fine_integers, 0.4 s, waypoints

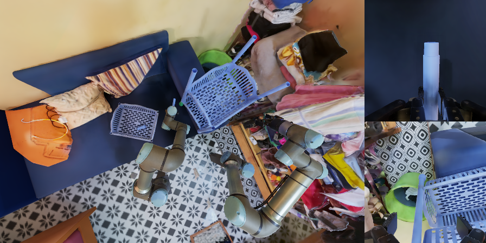R 380 -412 578, 50 -1 -87, 0 100 -1, 88. L 635 98 66, 15 -7 -99, 41 91 0, 22. Camera 381 210 1334, 11 -15 -98, -24 -96 12
38038,-41231,57842,8,26182,-76,8759,63525,9793,6638,6244,29113,-573,2209

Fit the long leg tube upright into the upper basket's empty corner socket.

38039,-41230,57843,8,26181,-76,8760,62836,10583,8855,6221,29111,-573,0
